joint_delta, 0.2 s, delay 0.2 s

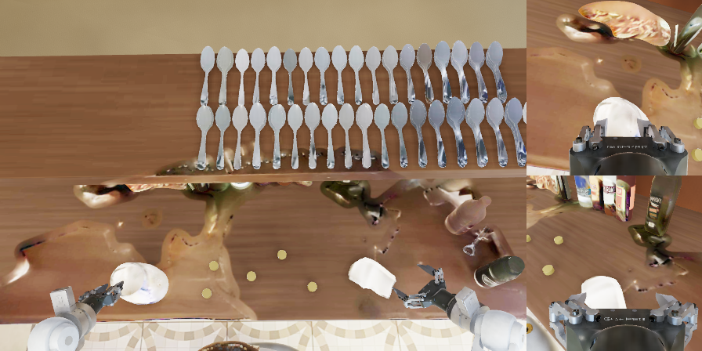R joints -109 55 76 101 13 -13 -69, 290 -457 128, 62 45 -65, 59 -81 0, 102. L joints 138 -44 -75 -134 -86 41 -19, 298 369 156, 57 -12 -81, 9 -97 21, 46. Camera 40 -43 1380, 43 -2 -91, -5 -100 0

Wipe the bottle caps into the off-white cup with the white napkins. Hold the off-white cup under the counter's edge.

R509427427431502577496500 L490617497560207472306499
